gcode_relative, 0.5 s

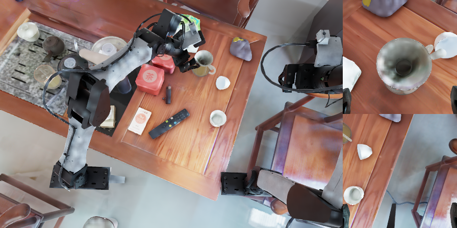R 273 -353 316, 47 0 -88, 2 -100 2, 98. L 460 -83 130, 24 -69 -68, -94 -34 1, 97. Camera -6 -11 819, 31 0 -95, 4 -100 1

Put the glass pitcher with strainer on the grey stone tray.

T2 G91 G1 X-0.3 Y-18.4 Z-22.7 A-0.1 B-0.1 C0.1 S97.7
